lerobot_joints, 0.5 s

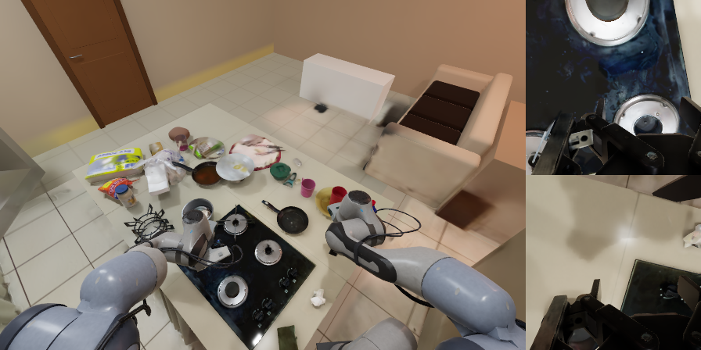R joints 29 -27 -31 -151 -16 127 -49, 392 -344 207, 0 0 -100, -87 50 0, 88. L joints -10 -10 -7 -152 -3 141 -43, 388 202 127, -3 -1 -100, -46 89 1, 85. Camera -42 -4 1139, 68 -4 -73, -6 -100 0
{"right_j1.pos": 28.8, "right_j2.pos": -26.8, "right_j3.pos": -30.8, "right_j4.pos": -151.2, "right_j5.pos": -16.0, "right_j6.pos": 127.2, "right_j7.pos": -49.4, "right_grip.pos": 100, "left_j1.pos": -10.5, "left_j2.pos": -9.5, "left_j3.pos": -7.4, "left_j4.pos": -152.0, "left_j5.pos": -3.0, "left_j6.pos": 141.4, "left_j7.pos": -42.6, "left_grip.pos": 97}

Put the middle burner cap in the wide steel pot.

{"right_j1.pos": 28.8, "right_j2.pos": -26.8, "right_j3.pos": -30.8, "right_j4.pos": -151.2, "right_j5.pos": -16.0, "right_j6.pos": 127.2, "right_j7.pos": -49.4, "right_grip.pos": 99, "left_j1.pos": -18.5, "left_j2.pos": -15.3, "left_j3.pos": -19.3, "left_j4.pos": -162.4, "left_j5.pos": -8.3, "left_j6.pos": 148.1, "left_j7.pos": -63.8, "left_grip.pos": 97}
